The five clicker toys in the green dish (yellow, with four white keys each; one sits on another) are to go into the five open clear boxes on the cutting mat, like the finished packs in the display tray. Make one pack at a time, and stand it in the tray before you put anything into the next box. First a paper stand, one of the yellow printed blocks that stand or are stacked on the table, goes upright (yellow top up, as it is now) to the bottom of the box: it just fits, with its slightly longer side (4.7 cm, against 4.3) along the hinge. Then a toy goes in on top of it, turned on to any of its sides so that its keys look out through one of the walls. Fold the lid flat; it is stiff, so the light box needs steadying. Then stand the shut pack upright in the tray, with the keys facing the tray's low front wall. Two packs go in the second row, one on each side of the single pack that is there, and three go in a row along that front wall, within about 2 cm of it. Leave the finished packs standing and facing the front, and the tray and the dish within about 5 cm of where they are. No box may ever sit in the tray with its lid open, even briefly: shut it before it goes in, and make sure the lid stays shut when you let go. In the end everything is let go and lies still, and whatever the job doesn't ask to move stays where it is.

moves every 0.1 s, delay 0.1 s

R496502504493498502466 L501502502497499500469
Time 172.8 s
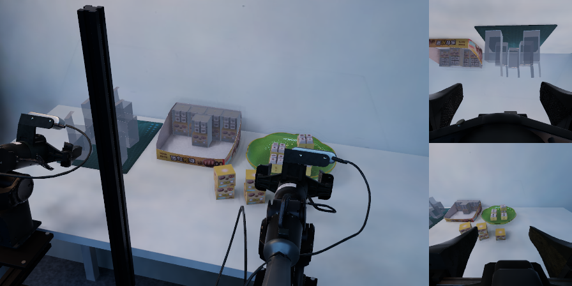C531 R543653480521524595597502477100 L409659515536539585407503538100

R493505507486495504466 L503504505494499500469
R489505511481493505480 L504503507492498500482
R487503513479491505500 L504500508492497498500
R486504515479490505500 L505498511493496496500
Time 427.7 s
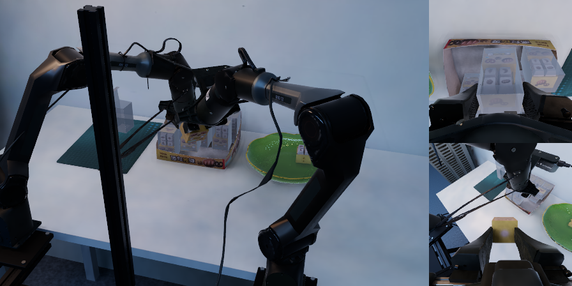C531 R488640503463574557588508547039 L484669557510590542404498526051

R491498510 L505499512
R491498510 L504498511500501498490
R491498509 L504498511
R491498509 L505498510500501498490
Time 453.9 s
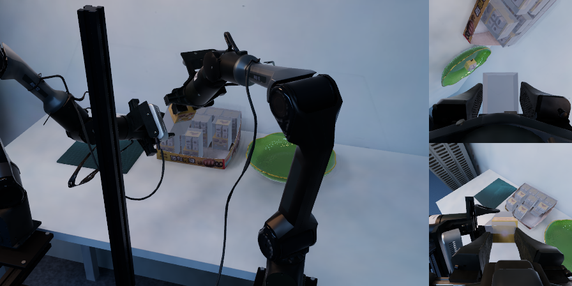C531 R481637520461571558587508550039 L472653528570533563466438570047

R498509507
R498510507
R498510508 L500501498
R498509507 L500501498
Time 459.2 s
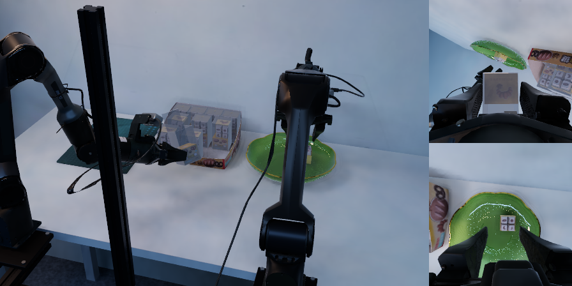C531 R561679557505594533598501483061 L480666516586535537450540577047

R505504503 L499509497494500500490
R504504503 L499509498495500500490
R505504503 L500508498495500500490
R503503502 L500507498496500500490
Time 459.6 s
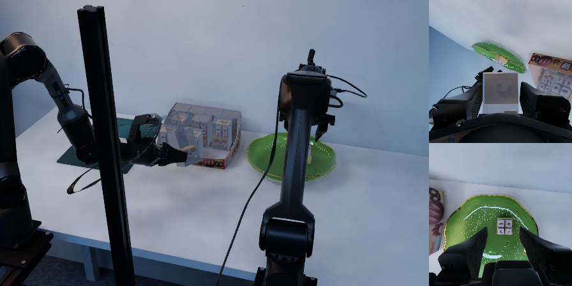C531 R563681559506594533598500482061 L480667516586536536450545574047

R501502500 L499506499
R498501499 L499505499
R497501499 L499505499
R497501499 L499505499
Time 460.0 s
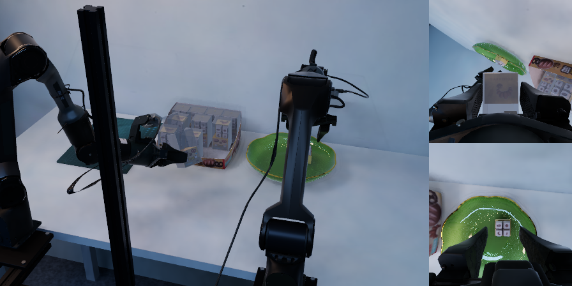C531 R564681559506594533598500481061 L480668516586536535451548573047

R497501499 L499505499
R497500499 L499505499
R497501499 L499505499
R498501499 L499504500
R497501499 L499504500
R498500499 L499504499
R498500499 L499504499
R498500500 L499503500
R497500500 L499504499
R497500499 L499504499
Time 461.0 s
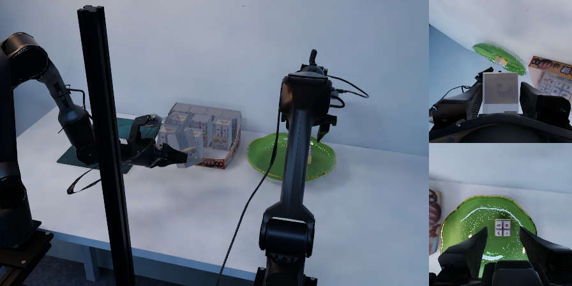C531 R564681559506594532598500482061 L480668516586536535451548573047

R498501499 L499504499
R498501499 L499504499
R497501499 L499504499
R497501499 L499503499
R498501499 L499503499
R497501499 L499503500
R497501499 L499503500
R498501499 L499503499
R497501499 L499503499
R497501499 L499503500
R498501499 L499503499
R498512502500501500500 L499503499
R498522505501502499500 L499503500
R499529508502502499500 L499503499
R498533508 L499502499
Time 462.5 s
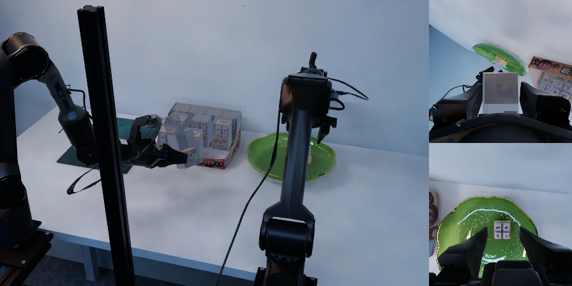C531 R565684560507594533598499481061 L480669515586537535451548573047

R498526507 L499502500
R497518505 L499502499
R497511504 L499502500
R497506504 L499502500
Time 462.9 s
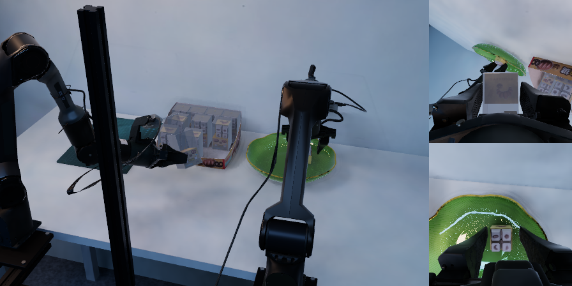C531 R566693561508594533598499480061 L480669515586537535451548573047

R497503504 L499502500
R496500504 L499502500
R496499504501500500493 L499502500
R496499504501500500493 L499502500
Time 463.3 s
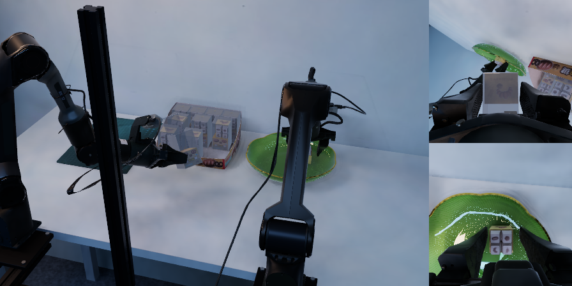C531 R566694561508594533598499480060 L480669515586537535451548573047

R496499504501500500486 L499502500
R496499503501501500486 L499502499
R497499503501501500486
R498499503501500500486
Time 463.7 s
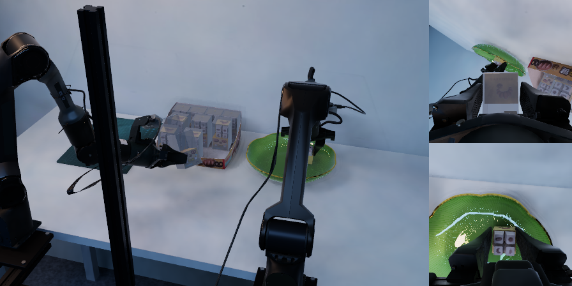C531 R566694562508594533598499480043 L480669516586537535450547573047

R498499502501500500486
R498499502501500500493
R497499502501500500493
R497486501500500500493
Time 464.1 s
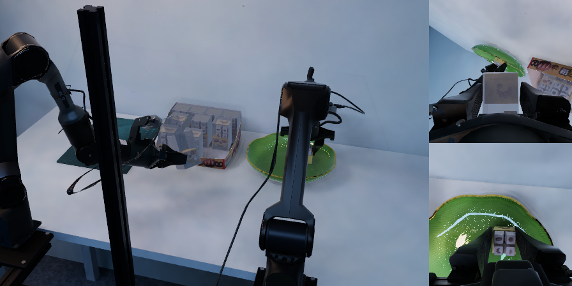C531 R565694562508594533598499480042 L480669515586537535450547573047

R497473500
R494462497501499500490
R490455495
R481460489504497498490
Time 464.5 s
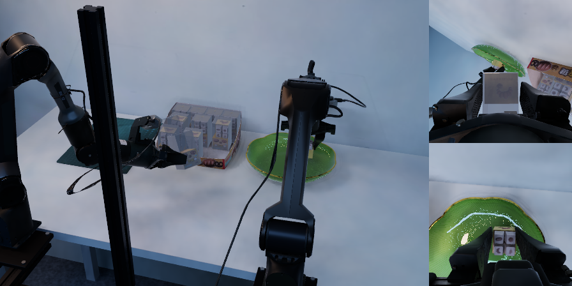C531 R565687562508594534598499480042 L480669515586537535450547573047

R472470483505496498490
R465479478506495498490
R463484478507494498490
R464484479509494498490
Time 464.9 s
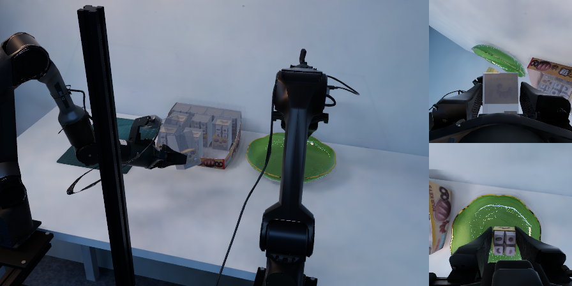C531 R557677556509592539599497484042 L480669515586537535450547573047

R464483480511493499490
R464482480512493499490
R464482480512492500490
R464482479513492500490
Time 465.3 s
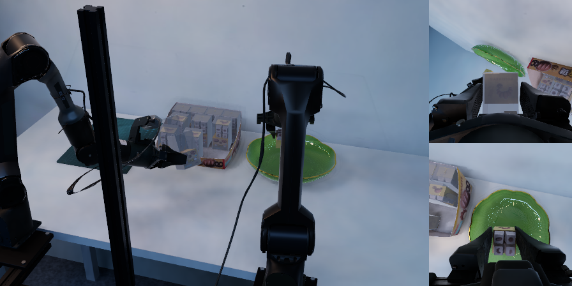C531 R545672549507587549600497492042 L480669515586537535450547573047

R464482479513492500490
R464483479513492501490
R464482479514491502490
R465482478514491503490
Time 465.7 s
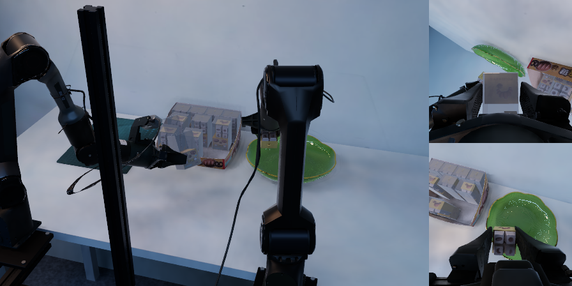C531 R534667542502579561600497501042 L480669515586537535450547573047

R464482478514490503490
R464482478514490504490
R464481478514490504490
R465481477514489505490
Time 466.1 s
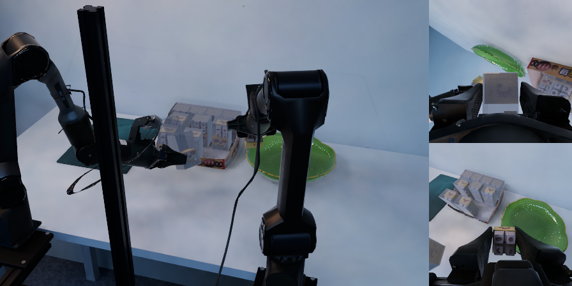C531 R523662535492569572599499512042 L480669515586537535450547573047

R464481477514489505490
R464481477514489506490
R465481476514488507490
R465481476514488508490
